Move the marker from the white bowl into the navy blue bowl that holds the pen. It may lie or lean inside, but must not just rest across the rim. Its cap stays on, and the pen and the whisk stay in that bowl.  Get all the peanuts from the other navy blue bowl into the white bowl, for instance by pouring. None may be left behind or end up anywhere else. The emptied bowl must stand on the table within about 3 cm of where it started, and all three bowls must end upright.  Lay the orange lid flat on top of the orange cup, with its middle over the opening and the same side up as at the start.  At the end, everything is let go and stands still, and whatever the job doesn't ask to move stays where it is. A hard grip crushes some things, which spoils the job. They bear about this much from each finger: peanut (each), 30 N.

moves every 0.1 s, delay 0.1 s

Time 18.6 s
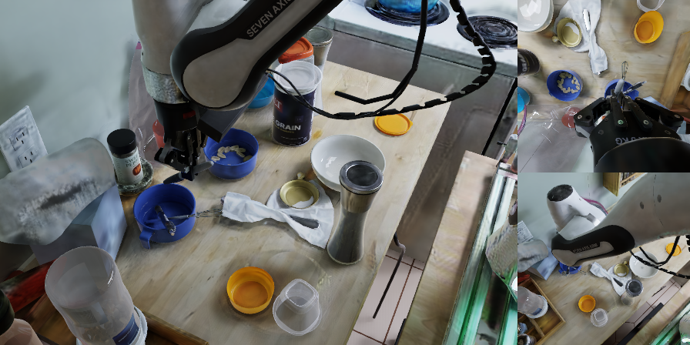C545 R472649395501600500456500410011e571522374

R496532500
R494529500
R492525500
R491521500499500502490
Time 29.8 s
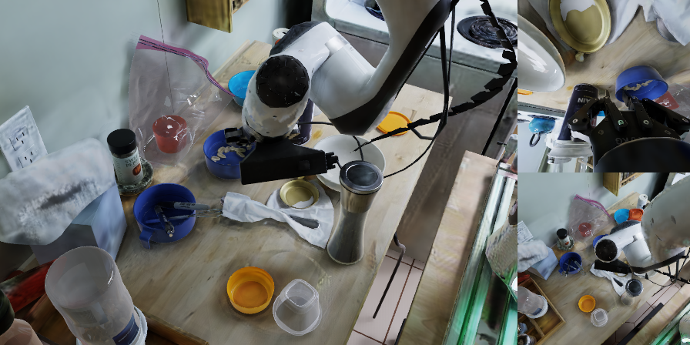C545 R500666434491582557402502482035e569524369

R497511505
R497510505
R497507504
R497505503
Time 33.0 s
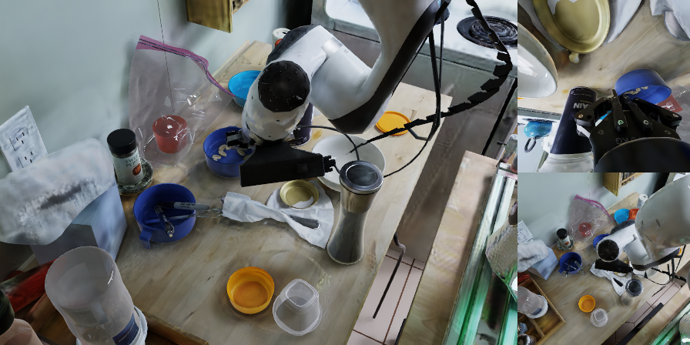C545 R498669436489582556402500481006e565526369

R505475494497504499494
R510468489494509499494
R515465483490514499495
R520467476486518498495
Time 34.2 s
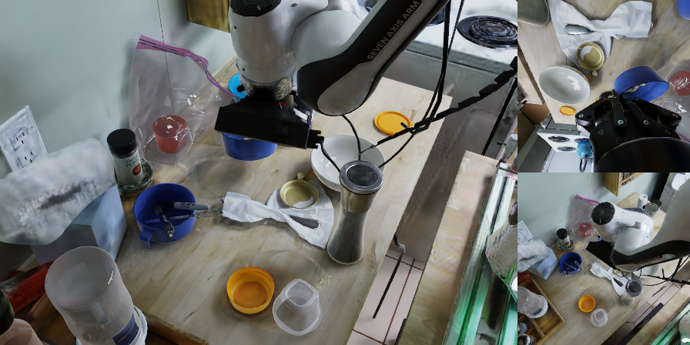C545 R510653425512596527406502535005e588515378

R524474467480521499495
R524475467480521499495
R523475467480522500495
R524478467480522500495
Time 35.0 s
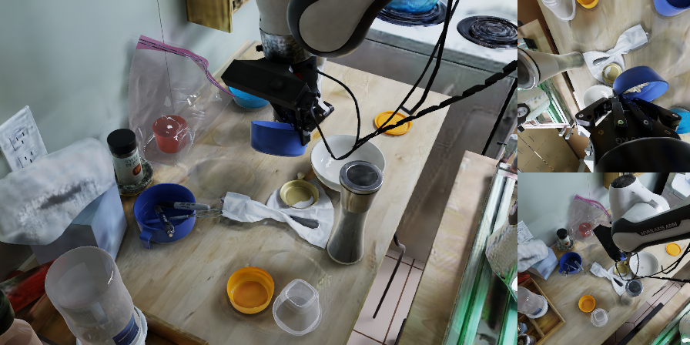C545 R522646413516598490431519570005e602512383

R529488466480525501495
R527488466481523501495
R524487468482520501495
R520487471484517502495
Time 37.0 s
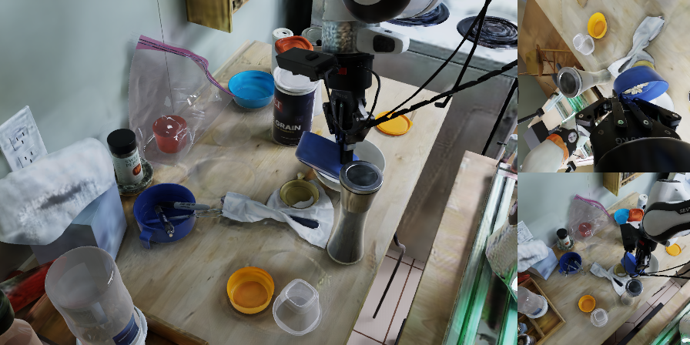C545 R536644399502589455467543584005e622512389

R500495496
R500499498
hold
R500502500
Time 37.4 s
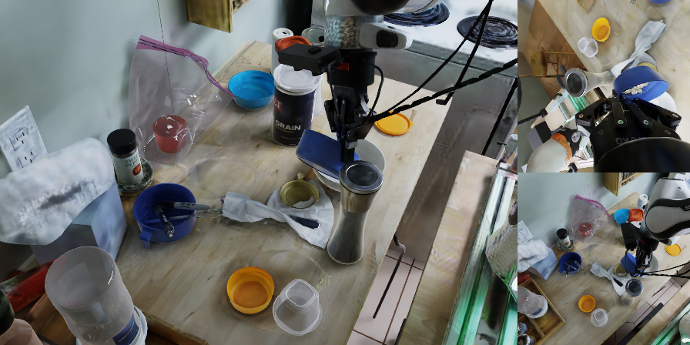C545 R536642398501588453466544583005e624513389

R500502501
R500502502
R500502502
R500502502
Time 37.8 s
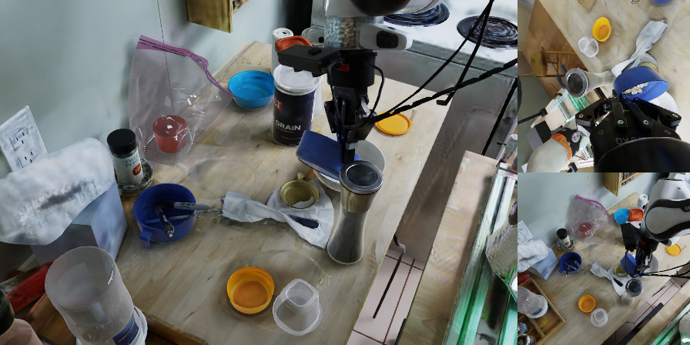C545 R536642397501588453466544583005e624513389

R500502502
R500502502
R499502502
R499501502
R498500502
R498499501
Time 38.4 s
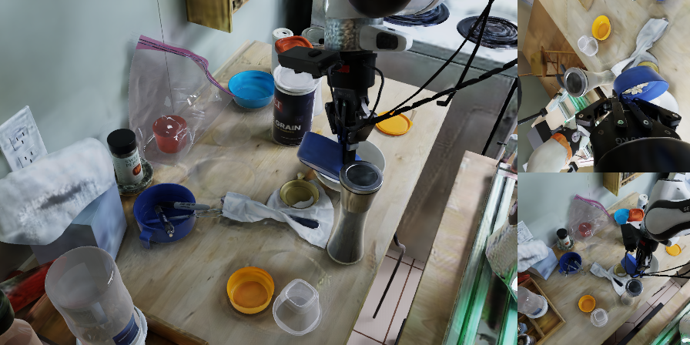C545 R537643397502589454467544583005e623513389

R498499502
R498499502
R498499502
hold
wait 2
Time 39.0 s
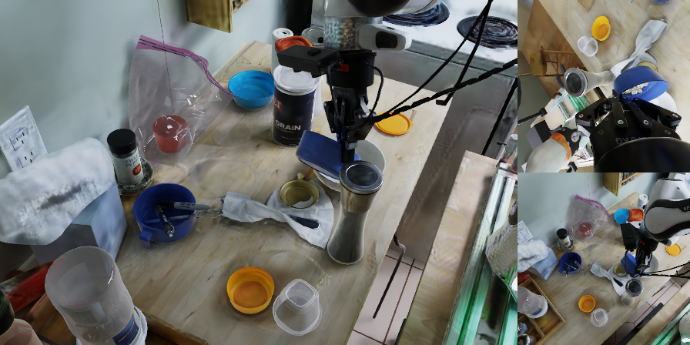C545 R536643398501589454466544583005e623513389

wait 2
R501500501498500502495
R502499502496500504495
R504498505491500508495
R507497507487501512495
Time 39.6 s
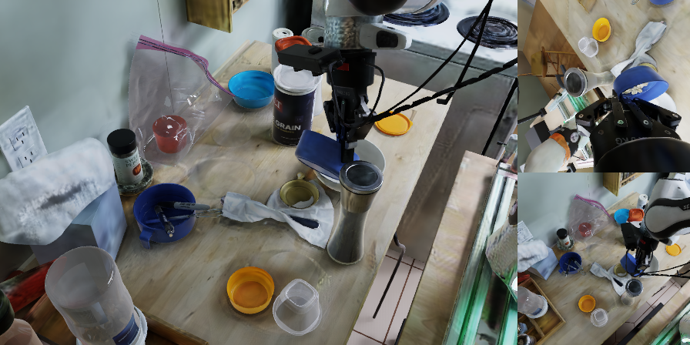C545 R536643398499587451464545582005e624513389

R511496508483501515495
R514495507480500517495
R515494505479499518495
R513494505478499518495
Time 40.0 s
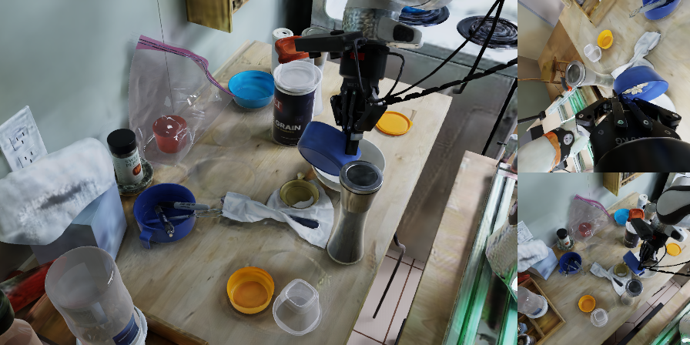C545 R539642403484577438457551575005e625514392

R512496505479498518495
R511497507479498517495
R509499507483497513495
R508502507487497510495e471505521
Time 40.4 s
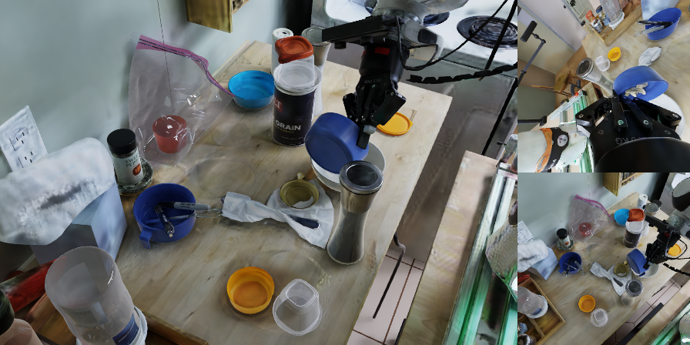C545 R543640405468556423447556563005e622515398

R509502509488496510495
R511500507484497512495
R514499506480497515495
R515500504476498517495
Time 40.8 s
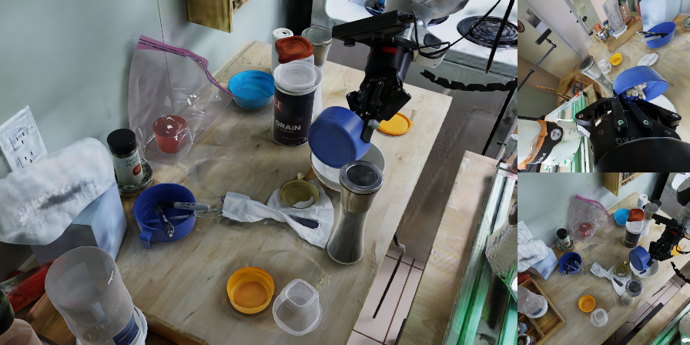C545 R546641411464547419439554558005e622519407

R513501502475498517495
R511503501476497516495
R509504499478496514495
R507504497482495511495
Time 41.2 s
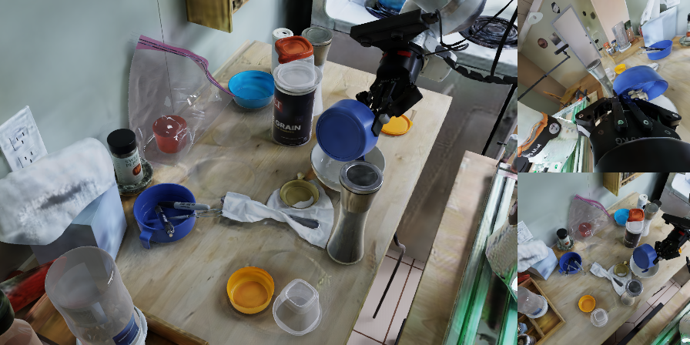C545 R550641414456525414431552550005e635531421

R506505496485495509495
R507505496486494508495
R509506496487494507495
R509507494489494505495
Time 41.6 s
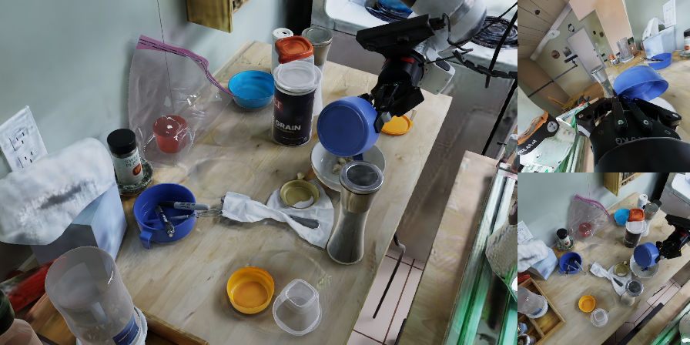C545 R550641417454510412425549545005e642541429

R508507493490494504495
R509507492491494503495
R508507490493494502495
R507507489494493500495e503520512
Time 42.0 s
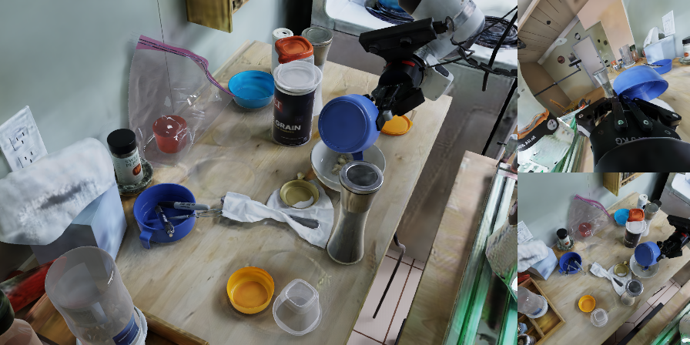C545 R551641418453503412423547542005e645547433

R507507488495493499495
R506507487496493498495
R506507487496494498495
R507506487496494497495
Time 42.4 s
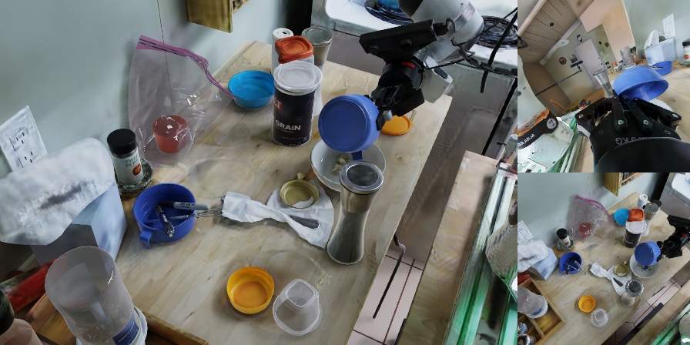C545 R552641418454501411421546541005e646549434

R505506489496495497495
R503504493497497497495
R501502497498498498495
hold
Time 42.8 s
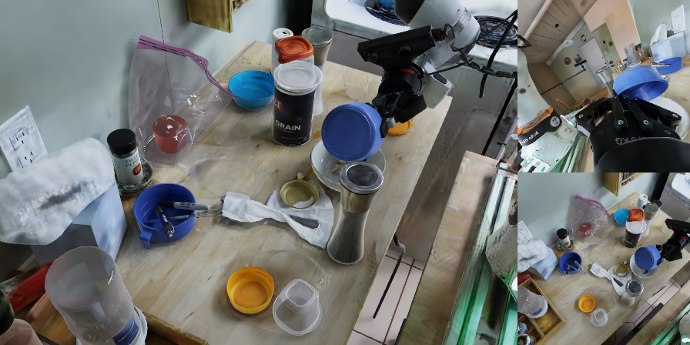C545 R553643415458499409421549536005e646551435

hold
hold
hold
hold
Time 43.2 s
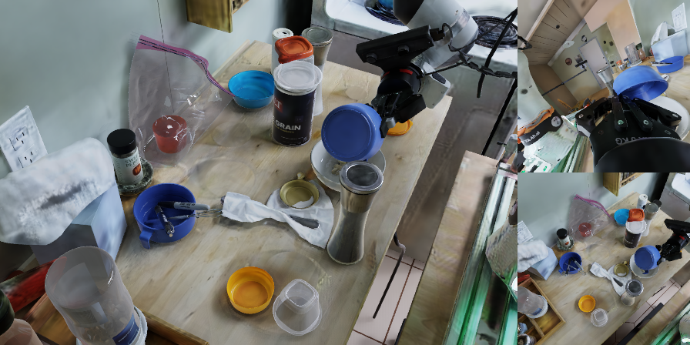C545 R553643415459499409421550535005e645552436

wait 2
R499498498502500498495
R498497497504500497495
R495493493508500493495
R491489489513500489495
R486487486519499487495
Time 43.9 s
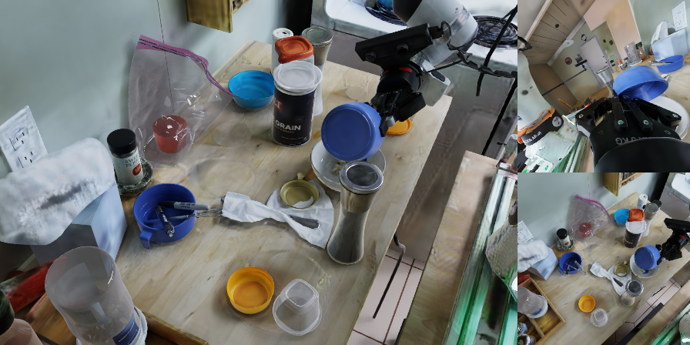C545 R552641415460503408422551536005e644548434

R482487484523499486495
R480493486526497488495
R479499488528495491495
R478505492528493494495
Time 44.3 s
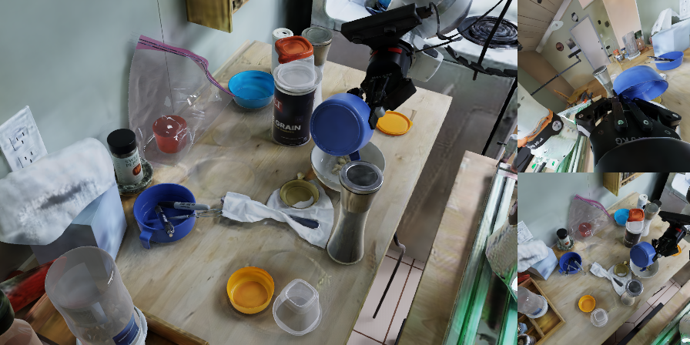C545 R545636413466525409424549542005e637535426

R477508495528492496495e462460461
R476509498528491499495
R476509500528490500495
R477510501528489501495
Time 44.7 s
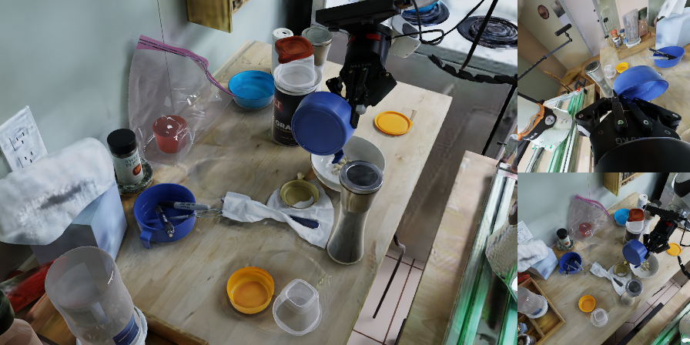C545 R536636413476548416421541545005e627525417

R478511502528488501495
R480512504529488502495
R481512506529487502495
R482514508529487501495
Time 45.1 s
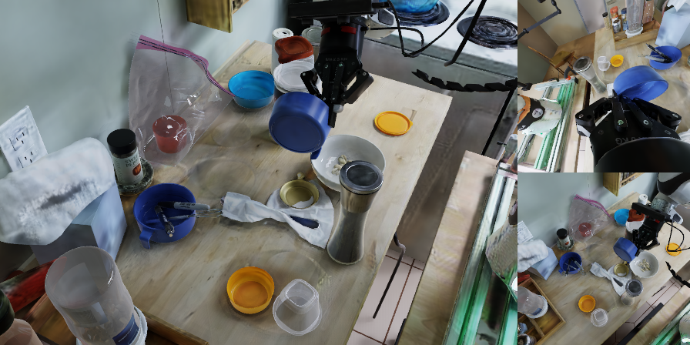C545 R527635412485567428415528544005e618519408

R484516510529486501495
R485519513528486501495
R486521515528486502495
R487523518528486502495
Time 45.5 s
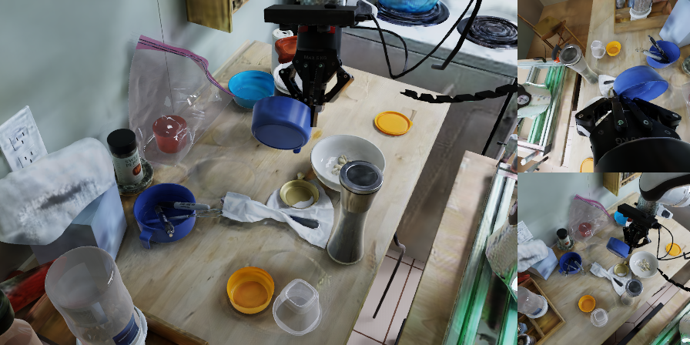C545 R521638414493584446409517538005e611515399

R488525520527486502495
R488525520527487502495
R488526520527487502495
R488525520527487501495
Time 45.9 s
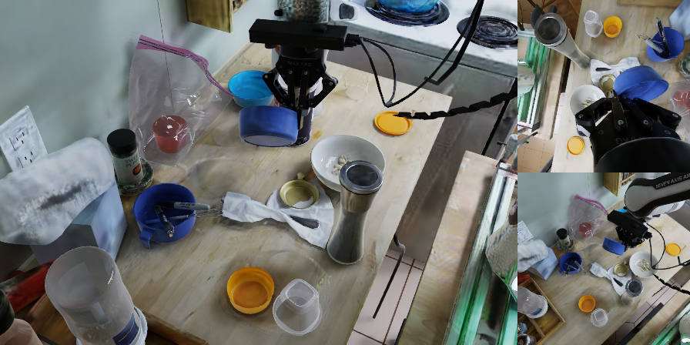C545 R516643419498595469404507528005e605513392

R487525519526487501495
R487524519527487501495
R486524519527487501495
R486524518527487501495
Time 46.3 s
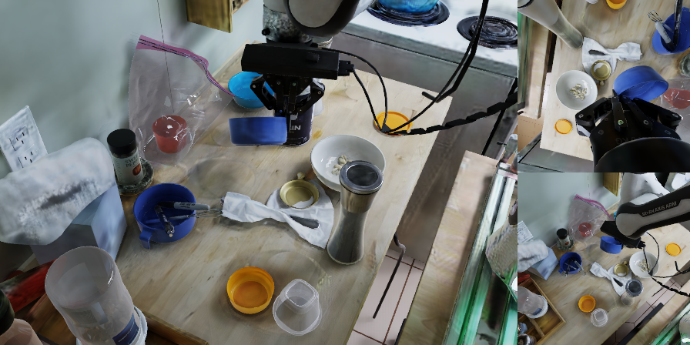C545 R511647424500600494401501516005e597513385

R485524517526487502495
R484523517527487502495
R484523516527487502495
R484523516527487501495
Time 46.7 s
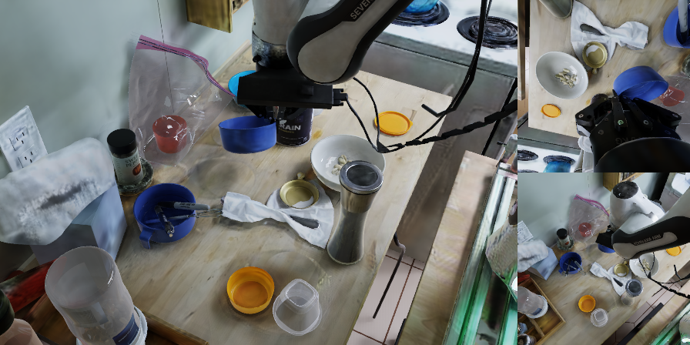C545 R506652429498598519400498503005e588515375

R485523516527486501495e452523444
R485523518527486501495e450530438
R486523517526486501495
R489526515522489501495
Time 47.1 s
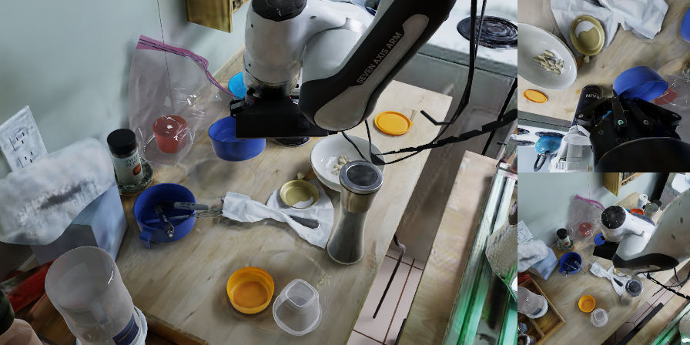C545 R501657433494591541401498490005e577521362

R492526512518491501495
R495525510514493500495
R497522508510495500495
R498519506506496501495
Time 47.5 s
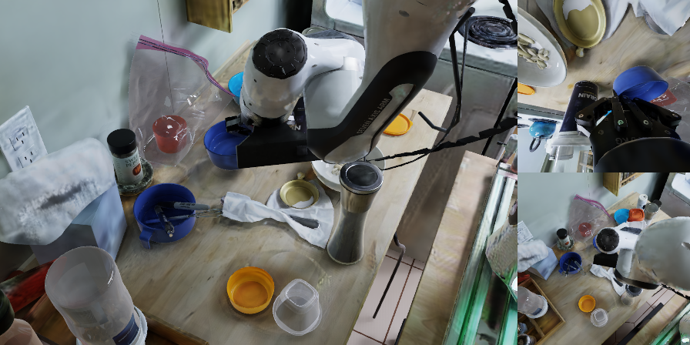C545 R499663435491584554401501483005e567529350

R497516504503497501495
R497515503502497501495
R498515502
R501518502
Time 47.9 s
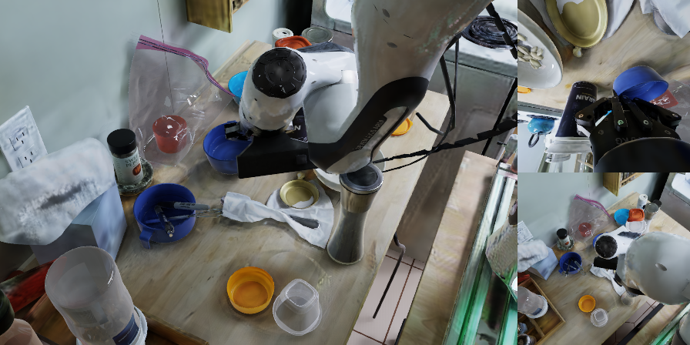C545 R498664435490582556402501482005e564533347

R502520503
R503519503
R504519503
R505519503
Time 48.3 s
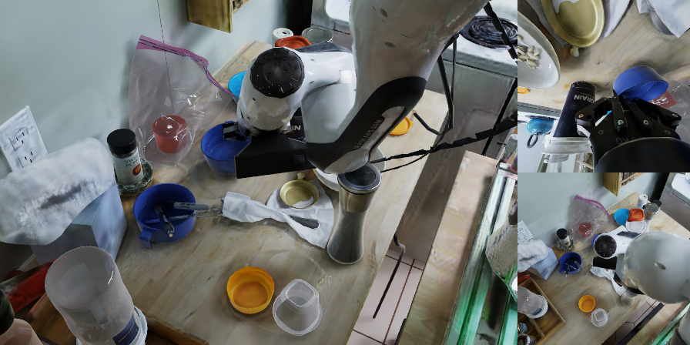C545 R497664435490582556402501481005e564533347

R505519502
R505519502
R506519502
R507519502
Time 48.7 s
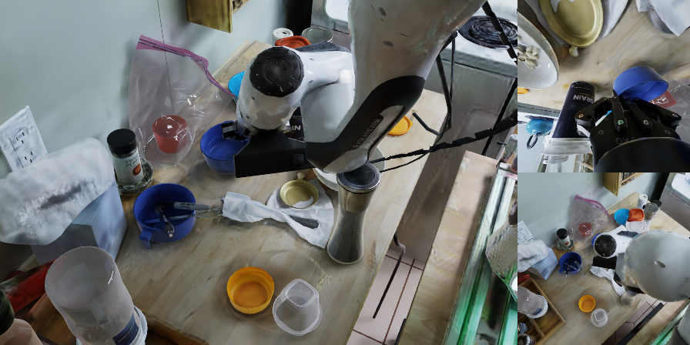C545 R497664436490583556402500482005e564533347

R507519501
R507519501
R506516501
R506513501
R505505501
R504496501
R503487500
R502479500
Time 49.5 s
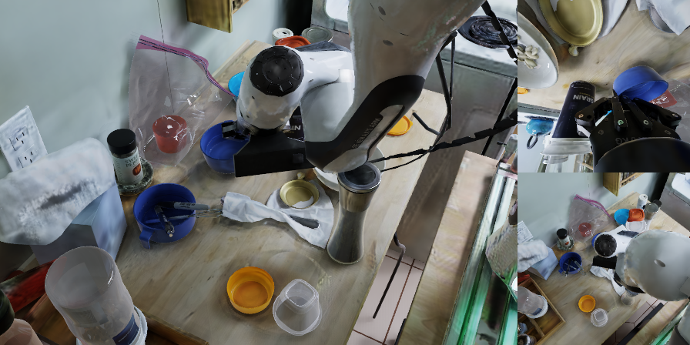C545 R497664436490582556402500482005e564533347

R502478499
R504481497
R506488496
R507492495497499499495
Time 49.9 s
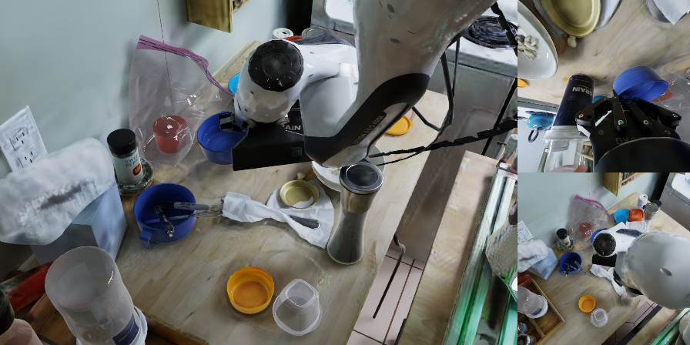C545 R495659437489580559402500481005e566532345

R507495495497499499495
R508496494497499499495
R508497494497499499495
R507497494496499499495
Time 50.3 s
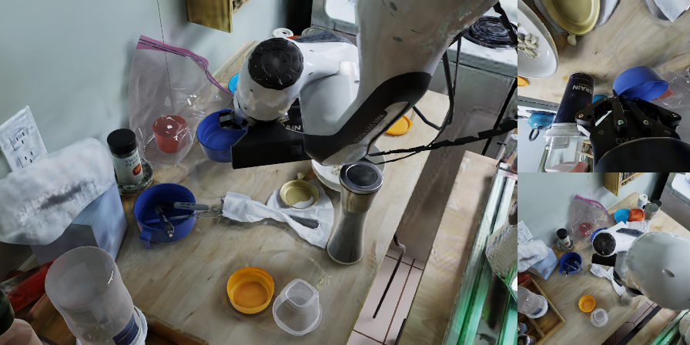C545 R496658437489580559402500481005e567531345

R506497494497499499495
R504498496497499499495
R502498497
hold
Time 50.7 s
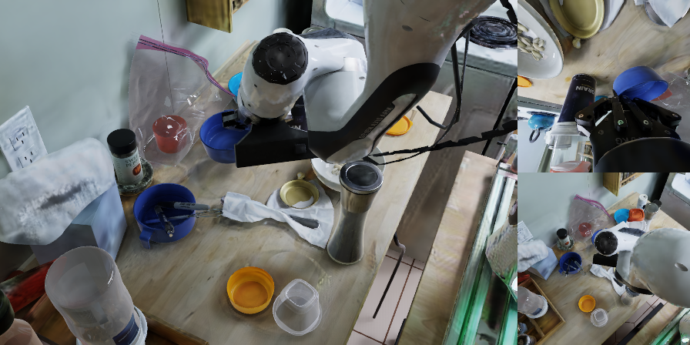C545 R497657436489582556402500481005e568529346

hold
hold
R499501502
R499501502
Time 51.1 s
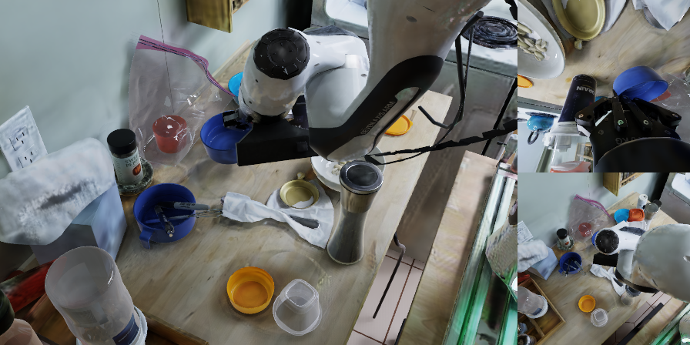C545 R498657435489582556402500480005e569528347

R499501502
R499501502
R499501502
R499501502
R499501502
R499500502
hold
R498500500
R497500500
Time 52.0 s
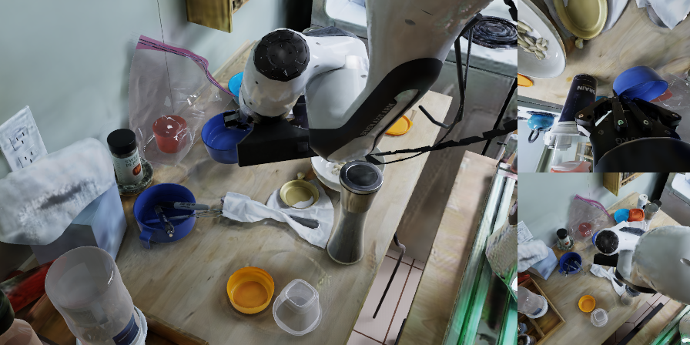C545 R498658436490582556402501480005e569529347

R497500500
R497500499
R497500499e502494513
Re505487527
Re508482540
R501499501498502501495e513477551
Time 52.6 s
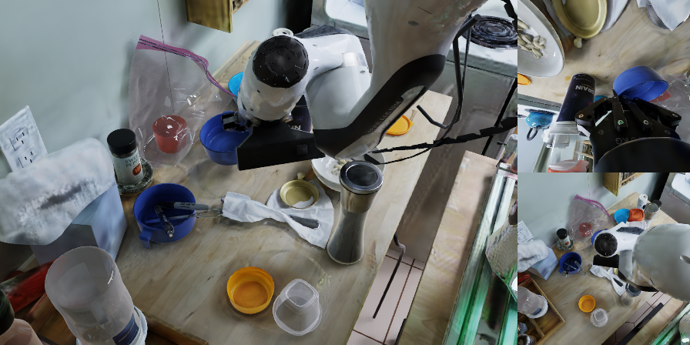C545 R497658436489581558402502479005e569527351

R500496500497502502495e518475556
R499494498497501502495e521476557
R500494497e522479555
R501497497e521484552
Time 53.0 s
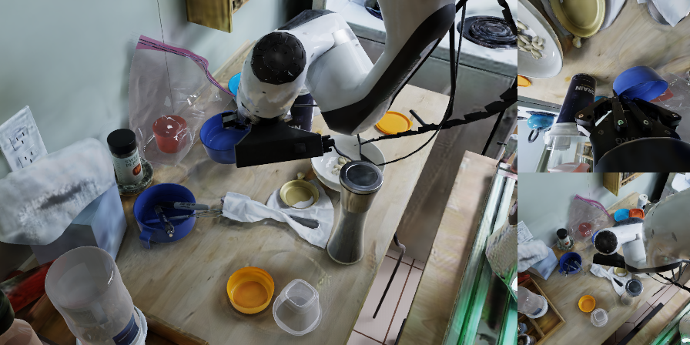C545 R497657437489582556402500481005e573522365

R502500497
R503503499
R504507499
R504510498
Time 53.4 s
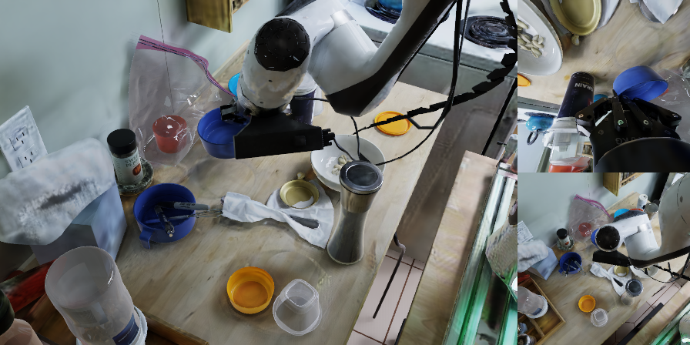C545 R496655436487582555402498481005e578519374

R504510498
R504509500
R503506503
R501503503
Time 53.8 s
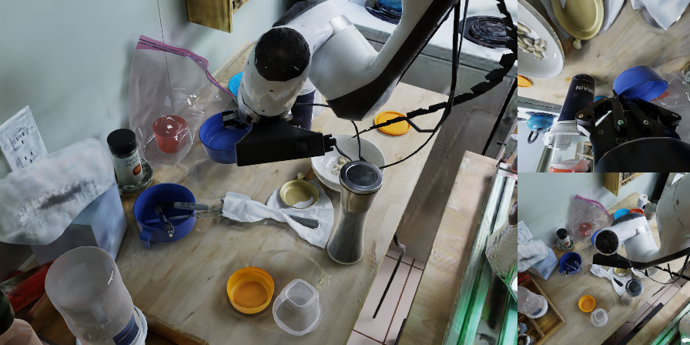C545 R497657435489582556402500481005e577519374

R499500502
R498499500
R497499500
R497499500
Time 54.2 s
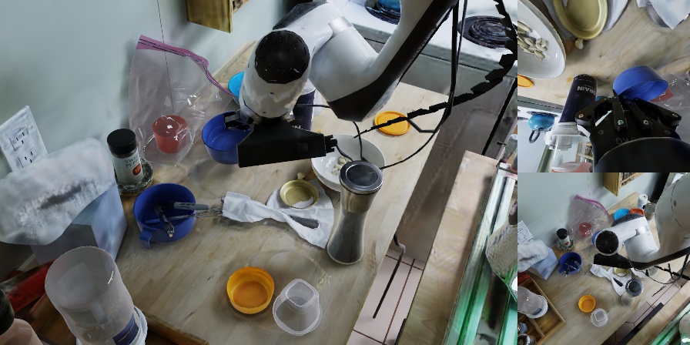C545 R498658436489582556402500481005e576519374

R497499500
R497499500
R497499499
R498499499
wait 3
